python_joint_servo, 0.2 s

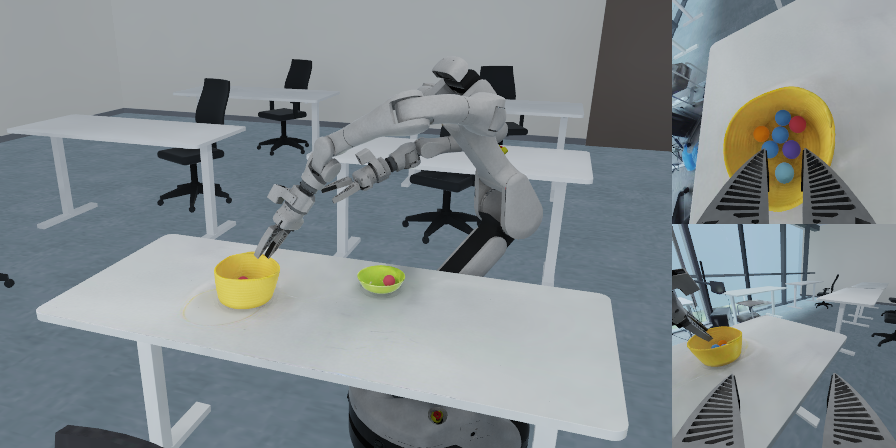R joints -128 4 7 -163 4 -17 6, 339 -261 217, 93 -1 -37, -2 -100 -1, 119. L joints -54 24 123 -93 -104 36 24, 650 19 144, 53 -17 -83, -72 -61 -33, 45. Camera 1019 1689 859, -32 -88 -34, -94 34 0
right.servo_j([-2.226, 0.078, 0.126, -2.839, 0.078, -0.290, 0.098])
right.gripper.move(0.119)
left.servo_j([-0.940, 0.420, 2.149, -1.623, -1.824, 0.633, 0.418])
left.gripper.move(0.045)

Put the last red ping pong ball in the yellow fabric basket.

left.servo_j([-1.007, 0.487, 2.141, -1.746, -1.870, 0.656, 0.476])
